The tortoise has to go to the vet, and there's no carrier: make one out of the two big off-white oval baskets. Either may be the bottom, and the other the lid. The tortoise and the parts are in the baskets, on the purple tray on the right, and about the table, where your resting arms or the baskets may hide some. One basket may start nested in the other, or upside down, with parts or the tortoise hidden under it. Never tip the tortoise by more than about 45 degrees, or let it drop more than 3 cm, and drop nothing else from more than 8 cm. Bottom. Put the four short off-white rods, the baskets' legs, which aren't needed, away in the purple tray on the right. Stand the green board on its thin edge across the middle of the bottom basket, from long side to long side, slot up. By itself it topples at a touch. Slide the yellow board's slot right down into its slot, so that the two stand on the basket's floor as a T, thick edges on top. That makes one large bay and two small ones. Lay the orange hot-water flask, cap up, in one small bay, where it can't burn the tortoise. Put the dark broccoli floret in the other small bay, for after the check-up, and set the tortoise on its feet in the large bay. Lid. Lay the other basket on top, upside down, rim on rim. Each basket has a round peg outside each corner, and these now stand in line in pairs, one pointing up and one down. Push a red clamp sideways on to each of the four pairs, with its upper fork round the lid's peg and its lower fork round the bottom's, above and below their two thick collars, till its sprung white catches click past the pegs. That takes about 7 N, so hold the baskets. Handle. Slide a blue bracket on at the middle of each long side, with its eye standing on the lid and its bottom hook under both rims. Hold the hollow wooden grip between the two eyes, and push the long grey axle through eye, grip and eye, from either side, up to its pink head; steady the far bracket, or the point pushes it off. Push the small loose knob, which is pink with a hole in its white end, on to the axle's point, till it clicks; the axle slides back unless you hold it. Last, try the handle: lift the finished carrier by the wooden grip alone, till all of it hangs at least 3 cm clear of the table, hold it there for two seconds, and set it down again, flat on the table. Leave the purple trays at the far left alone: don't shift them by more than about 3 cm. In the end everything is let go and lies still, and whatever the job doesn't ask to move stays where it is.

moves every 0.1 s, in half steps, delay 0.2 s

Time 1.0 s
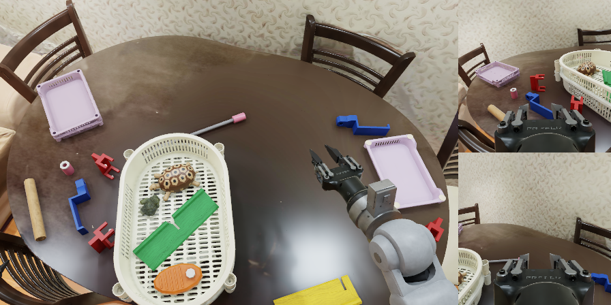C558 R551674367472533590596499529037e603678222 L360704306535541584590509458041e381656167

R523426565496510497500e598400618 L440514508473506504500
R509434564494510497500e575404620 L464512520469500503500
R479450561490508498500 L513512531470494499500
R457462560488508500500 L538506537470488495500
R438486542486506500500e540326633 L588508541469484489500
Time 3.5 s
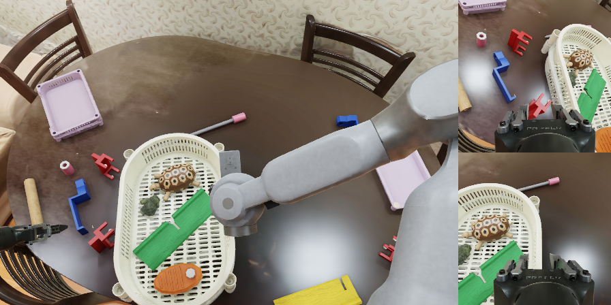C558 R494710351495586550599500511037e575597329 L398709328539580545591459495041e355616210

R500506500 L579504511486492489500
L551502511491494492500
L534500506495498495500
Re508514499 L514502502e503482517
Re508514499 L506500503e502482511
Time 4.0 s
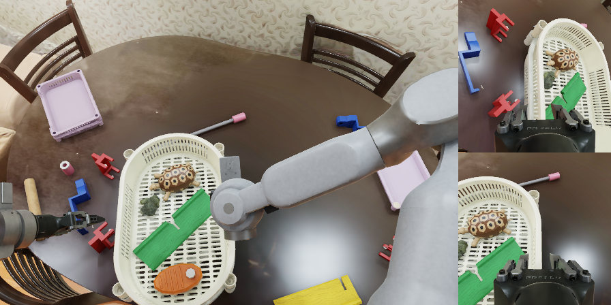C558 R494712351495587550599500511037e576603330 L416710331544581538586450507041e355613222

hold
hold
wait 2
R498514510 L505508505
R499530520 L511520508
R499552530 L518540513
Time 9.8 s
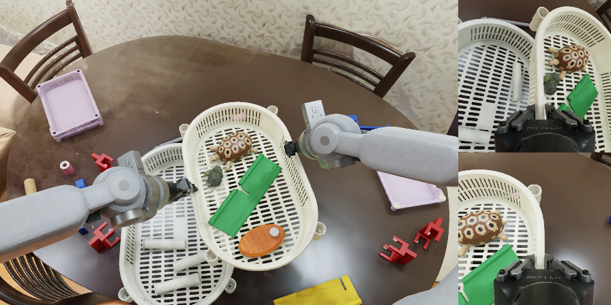C558 R540712386486587547596501528017e615608302 L476711354535583544585452522017e377617273

R558494540502498500490e509488485 L564484527505496497490
R561494545e506486489 L570484528505494497490e541552533
R560494539502498498490 L565486525e538562527
R558496538502496498490 L565486525501496496490
R564494543 L570484528503494496490
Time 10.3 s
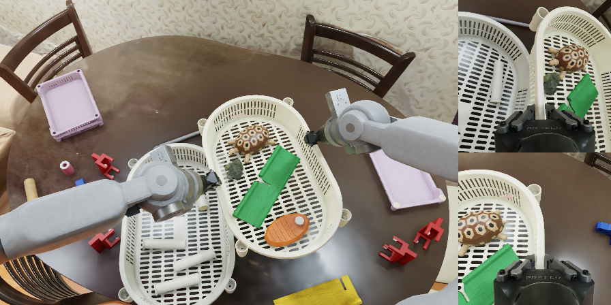C558 R554712394484587546595501532017e618607298 L491712359533582546584452526017e387628282

R558494540502498500490 L564484527503496496490e549548525
R556504538e491480507 L562494527503496496490e550564519
R562514539502496498490e485476516 L568506528503494494490
R553512535 L559504522503496496490
R540530529 L543520522503496496490
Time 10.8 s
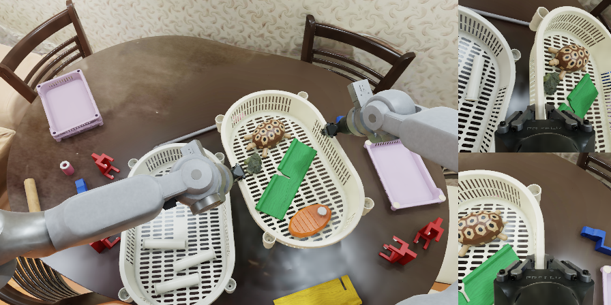C558 R567714402481587546593501536017e618606298 L507714363531582547582452530017e399640288

R532550528502498498490 L535542518e538556500
R524540514e479494527 L525530510e523550494
R513542508e477496529 L513532506
R506548515 L506540511
R507544507 L507534505
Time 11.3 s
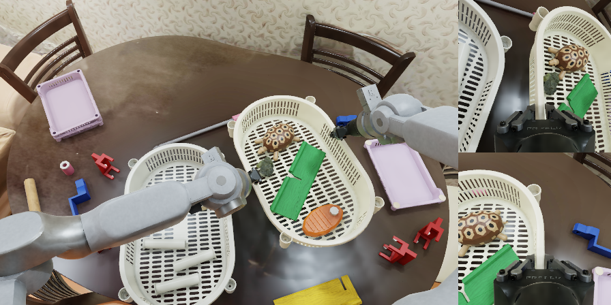C558 R573723406480587546593501537017e614606303 L513723366530582549582451531017e407649290

R508538503 L508528503
R506534511 L507524509
R507536507 L505526505e508530489
R507526509 L505516507e506528489
R505518509 L505510507
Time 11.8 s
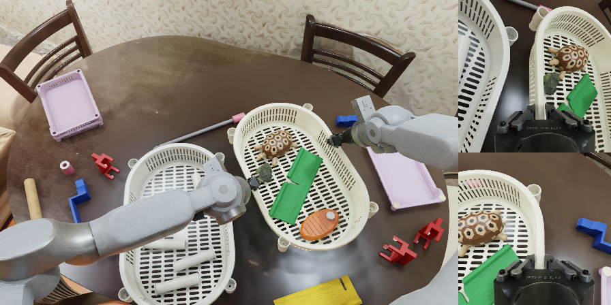C558 R573735405481587545593501537017e610608308 L513734366531582548582451531017e409654288

R504514511 L505506509
R506512511 L505504509
R507512509 L507504507
R507512509 L507504507
R505514507 L505506505
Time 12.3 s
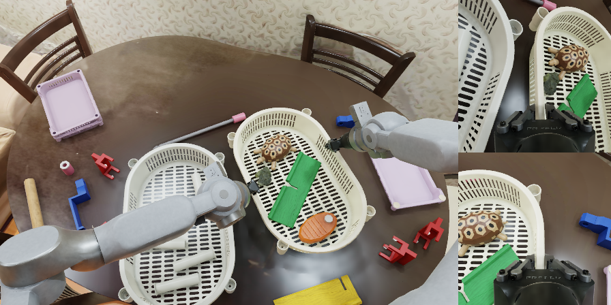C558 R573739406481587545593501537017e608610311 L513738366531582548581451531017e410657287

R503512507 L503506505
R503508505 L501504506
R501504504 L499504504e501512494
L498504502e501512494
L498504502
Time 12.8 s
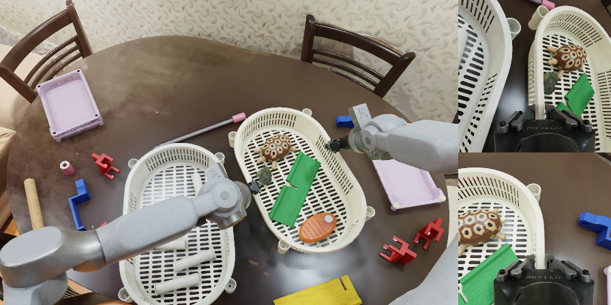C558 R574741407481587546593500537018e607612312 L514739366532581549581450530017e411658287

hold
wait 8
R500498500502500500523 L498502500500500500523
R500498500502500500523 L498502500500500500523
R500500498500500502519 L498502500500500500519
R503500496498500502506 L500498500500500500506
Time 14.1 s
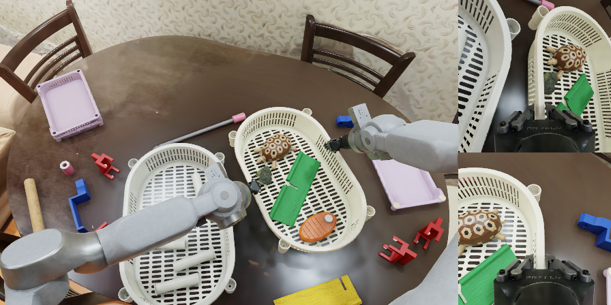C558 R574741407481586547593500537034e607612312 L514739367532581549581450531034e411659286

R505500497
hold
hold
R506486491 L497484491
R509472485 L491472484
R511450473 L486448473
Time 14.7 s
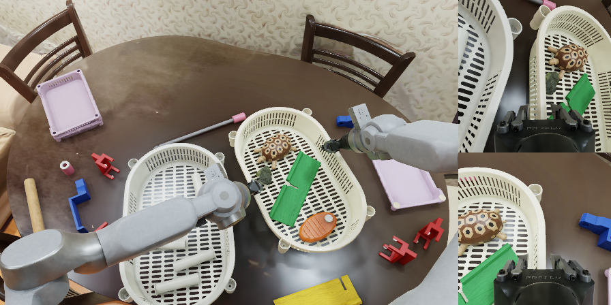C558 R574740406481587546593500538039e609611310 L513739366531582549581451531039e409659285

R510436463 L484434465
R504426462 L486428463
R496424465502496502500 L486430463e464492484
R467428478504486501500 L473440481e463496479
R443434488506480499500 L464452496
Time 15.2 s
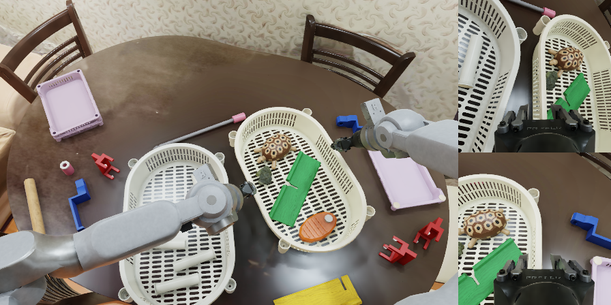C558 R577725399481587546592499539039e617606299 L507725358530582549581451532039e400654283

R406436490507468497500 L433450513
R384438488507460495500e476452520 L410438525
R368452479507456495500e461442536 L399432533
R365468469507452495500 L403432532e446480460
R366492451503452496500 L420442527e459490465
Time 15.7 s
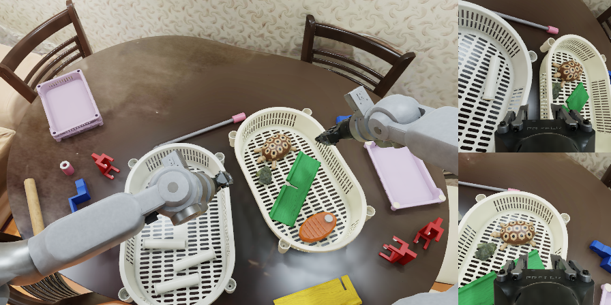C558 R557711396472585545580494560039e618601297 L491714360531582548581451531039e389650277

R370502443502454498500 L436456519
R374514432500454500500 L460472511
R377520422500454502500 L471476513
R385526415497456504500 L489490504
R390530408495456503500 L497494506e503512496
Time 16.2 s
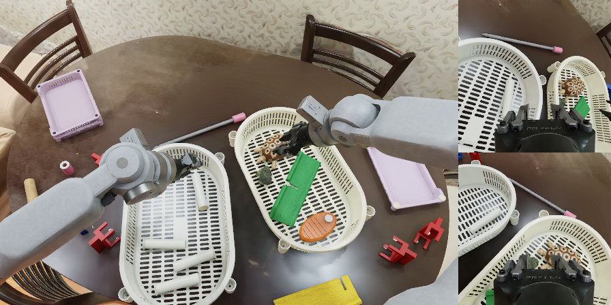C558 R521710382456584532544490589039e606593308 L473703365531582549581450531039e379646270

R399534404495458503500 L502496502e504514499
R402536396495458503500 L504498499
R411542389495460505500
R416544386493460505500
R426552384493460505500
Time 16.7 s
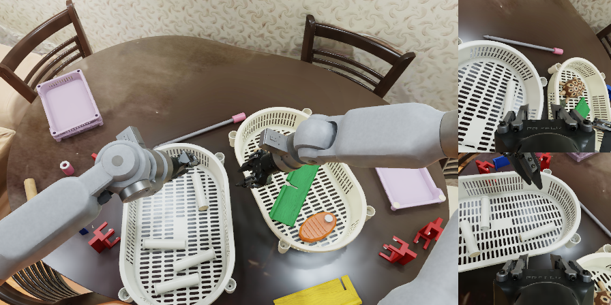C558 R495718359444582510508493599039e593594318 L472702366531581549581450531039e379647269

R430554385493462507500
R444562387491466507500
R451564394493468505500
R464556417493474503500
R471546432493480503500e468546521
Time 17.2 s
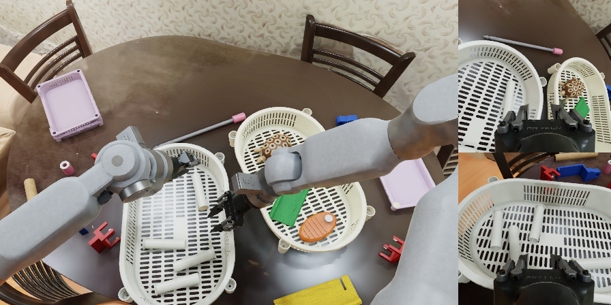C558 R479732331441579486475498597039e580602328 L472702366531581549581450531039e379647269

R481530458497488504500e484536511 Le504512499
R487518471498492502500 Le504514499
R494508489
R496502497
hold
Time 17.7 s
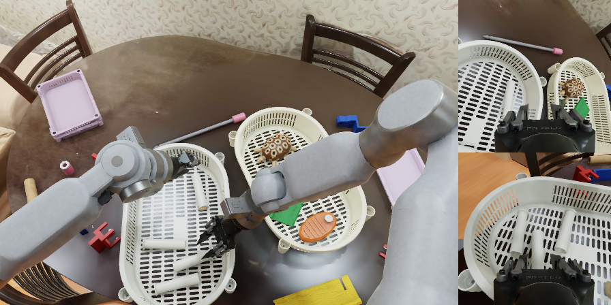C558 R475739321441578478464500593039e573610332 L473702366531581549581450531039e380648269

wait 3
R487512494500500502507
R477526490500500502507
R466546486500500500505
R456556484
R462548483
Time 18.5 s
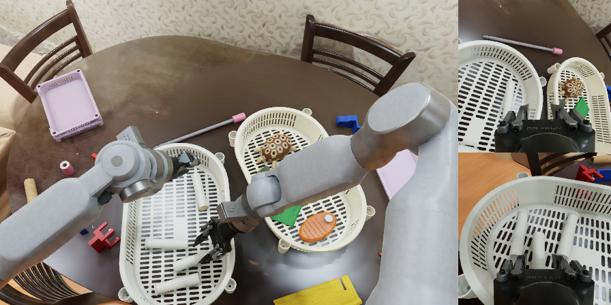C558 R470744319441577478464499593045e569613333 L473702366532581549581450531039e380648269

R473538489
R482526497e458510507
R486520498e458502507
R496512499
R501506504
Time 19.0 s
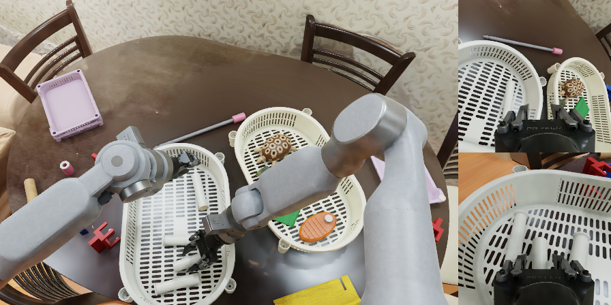C558 R463753316440577477464500593045e560620336 L473702366532581549581450531039e380648269

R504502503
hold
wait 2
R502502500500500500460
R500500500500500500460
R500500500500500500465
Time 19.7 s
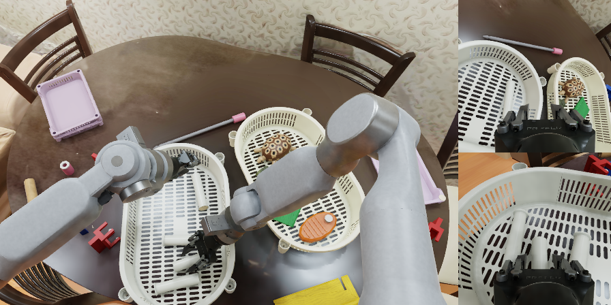C558 R463754316441577477464500593035e557620336 L473702366532581549581450531039e380648269

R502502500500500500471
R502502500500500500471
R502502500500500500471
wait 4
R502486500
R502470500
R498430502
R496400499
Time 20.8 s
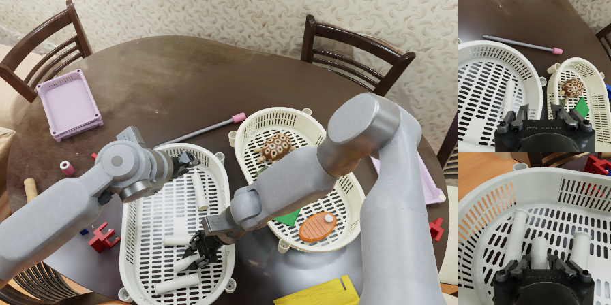C558 R463753316441577477464500593030e558618336 L473702366532581549581450531039e380648269

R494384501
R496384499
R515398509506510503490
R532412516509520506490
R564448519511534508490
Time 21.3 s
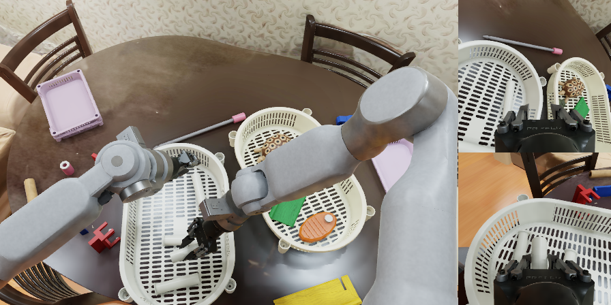C558 R465727318440578481467498594030e571602331 L473702366532581549581450531039e380648269

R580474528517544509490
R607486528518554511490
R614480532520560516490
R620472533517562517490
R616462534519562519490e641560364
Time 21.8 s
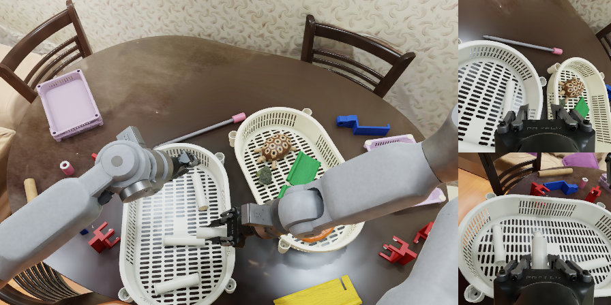C558 R488719329433571523511479597030e599601313 L473702366532581549581450531039e380648269

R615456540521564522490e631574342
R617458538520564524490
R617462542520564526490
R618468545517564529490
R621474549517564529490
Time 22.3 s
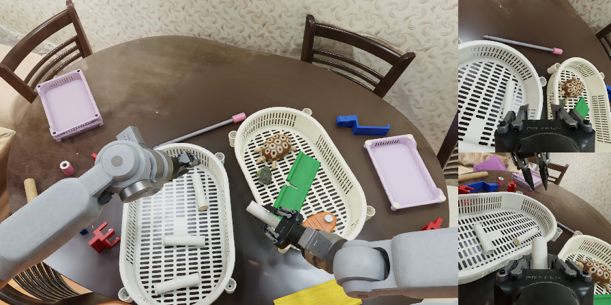C558 R519709340449550570564469570030e628619277 L473702366532581549581450531039e380648269

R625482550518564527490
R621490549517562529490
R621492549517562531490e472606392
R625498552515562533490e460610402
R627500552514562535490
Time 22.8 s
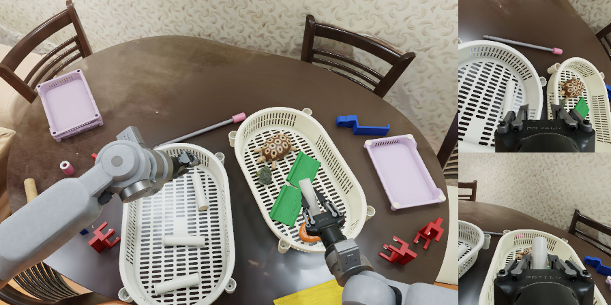C558 R551705352487527595597484518030e630642245 L473702366532581549581450531039e380648269

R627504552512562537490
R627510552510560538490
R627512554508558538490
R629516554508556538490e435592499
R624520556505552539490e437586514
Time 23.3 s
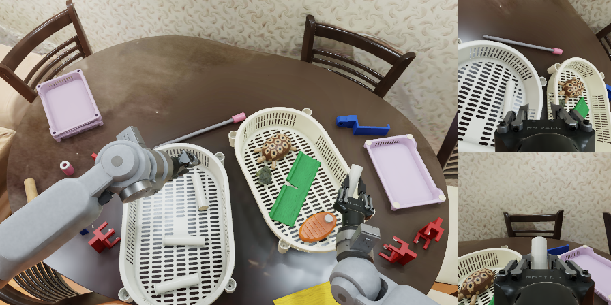C558 R583709364532524592591517463030e618666232 L473702366532581549581450531039e380648269

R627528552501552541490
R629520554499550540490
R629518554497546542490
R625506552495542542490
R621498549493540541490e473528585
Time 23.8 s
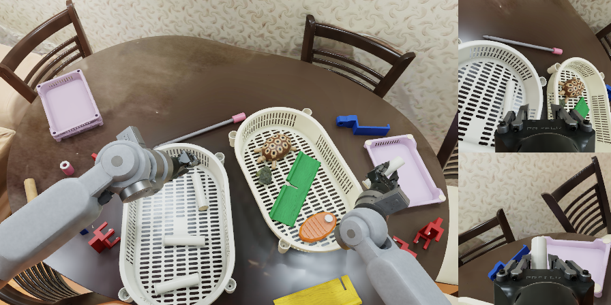C558 R611717375556541572559542431030e606682238 L473702366532581549581450531039e380648269

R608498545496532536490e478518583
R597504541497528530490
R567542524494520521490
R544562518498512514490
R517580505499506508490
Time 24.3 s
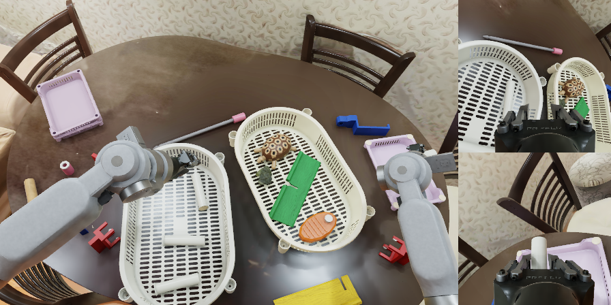C558 R638722386557564551519551416030e600688256 L473702366532581549581450531039e380648269

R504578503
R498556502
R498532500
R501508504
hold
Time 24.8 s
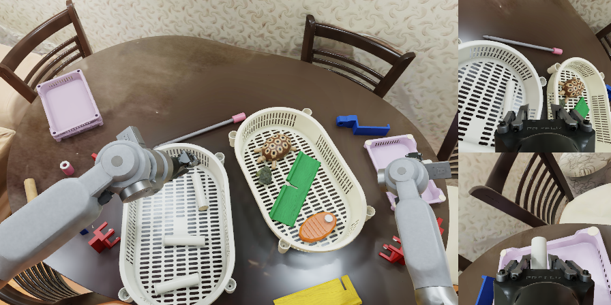C558 R640739386556567549515550415030e597690259 L473702366532581549581450531039e380648269

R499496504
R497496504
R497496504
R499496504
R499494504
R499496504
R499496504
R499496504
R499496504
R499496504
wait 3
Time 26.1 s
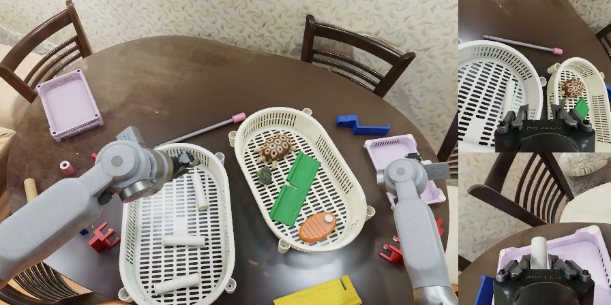C558 R640739387556567549515550415030e596691259 L473702366532581549581450531039e380648269

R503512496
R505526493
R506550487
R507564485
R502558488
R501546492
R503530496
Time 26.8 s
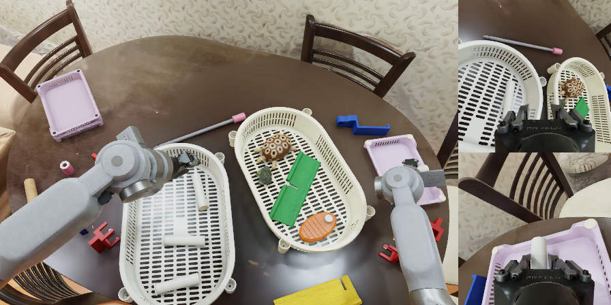C558 R641749385556567550515551415030e594692258 L473702366532581549581450531039e380648269

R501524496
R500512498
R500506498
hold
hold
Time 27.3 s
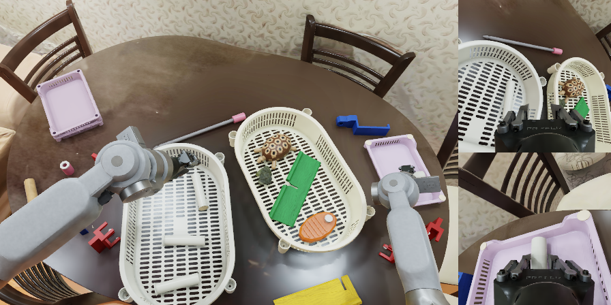C558 R641753385556567550515551415030e593693258 L473702366532581549581450531039e379648268

hold
R500502500498500498520 L485498506502498502500
R500500500498500498520 L470496509503494505500
R489490492500500500517 L432490521508488512500
R483482483500500502506 L404484528513486516500
R465460468 L389484530513484518500
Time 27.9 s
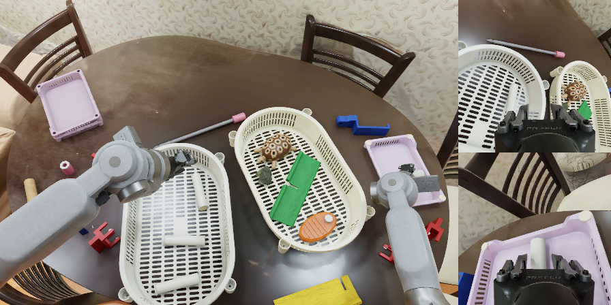C558 R641753385556566549516550415045e593693258 L468701367528581551581452532039e378648267

R450440459 L390486528513484518500e479504470
R433418464502492502500 L408486525512486514500e486510473
R425402473503486505500 L428492516508488512500
R423388485505478507500 L453494512505492507500
R422382495505472509500 L470496507503496505500
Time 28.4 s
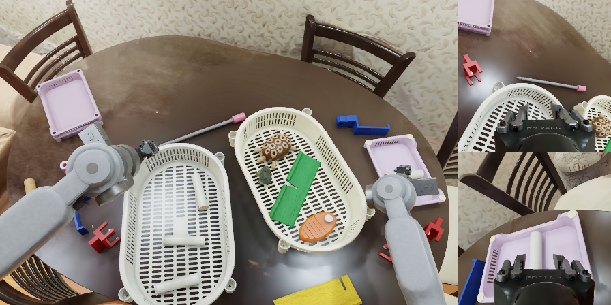C558 R629740377553568550516550415048e595692249 L443698375508577563584460538039e373647261

R424380495505470509500 L483496505
R420382494505468509500e519486485 L491498503
R410392493507466507500e516486487
R402400493507464507500
R392416490505460505500
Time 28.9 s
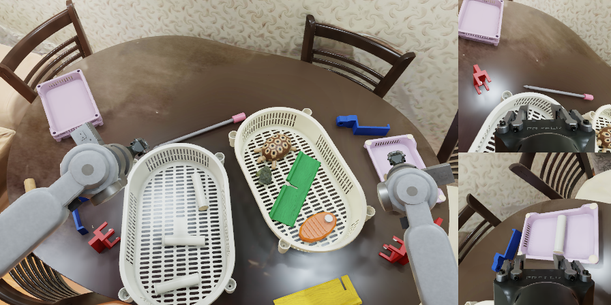C558 R605710374529570565534555424048e601687243 L437697376504576565584462539039e372646259

R388422491506458503500
R380438488504454503500e540464503
R378444487504454499500e547456508
R377458485505454495500
R369470486503452492500
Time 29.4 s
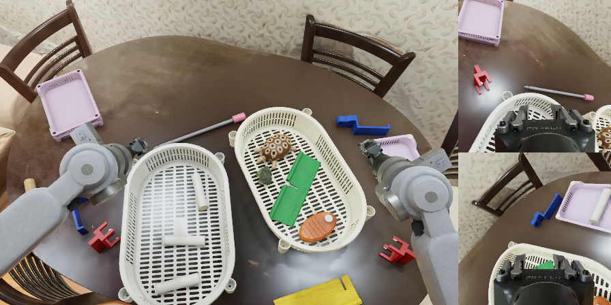C558 R578694372501569572555560442048e607682243 L437697376504576565584462539039e372646259

R367484485502454490500e538458541
R362490487504454487500e539452555
R363508483503454482500
R363518483503456480500
R367530483504460478500
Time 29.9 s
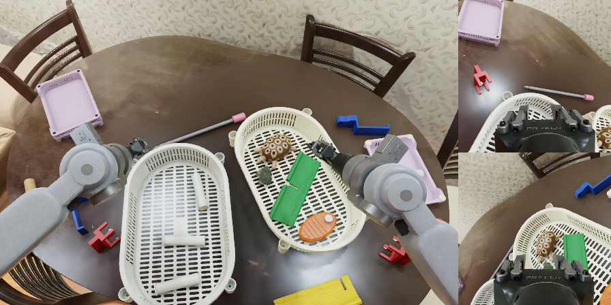C558 R541689368476568569580554475048e615673256 L437697376504576565584462539039e372646259

R367538483504460476500
R373552484502464474500
R376560487503470472500e431536594
R379572485502474474500e423536584
R385580484502476474500
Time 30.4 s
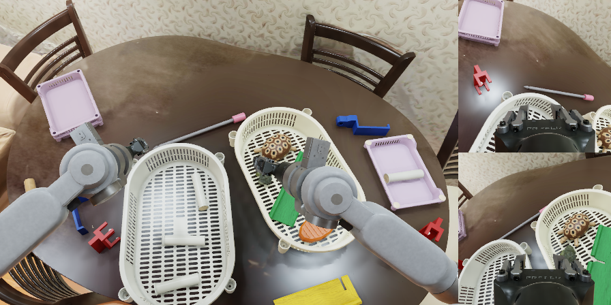C558 R510700365471572563594534505048e607675277 L437697376504576565584462539039e372646259

R397598484502480474500
R407606486502484476500e421532545
R421610485500486476500e430520541
R431604490502488476500
R442588492501492482500
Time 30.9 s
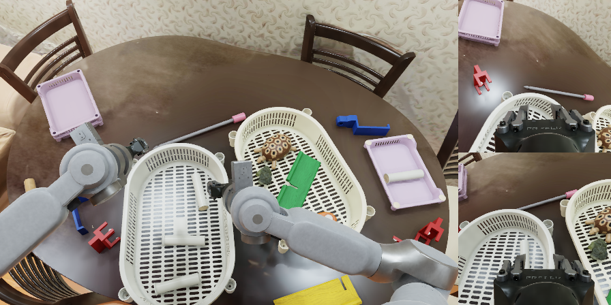C558 R485723363477576561597512521048e587684291 L437697376504576565584462539039e372646259

R455572492500494486500
R472546497500496490500e470498523
R481530495499496494500e483490526
R493510503
R498506500
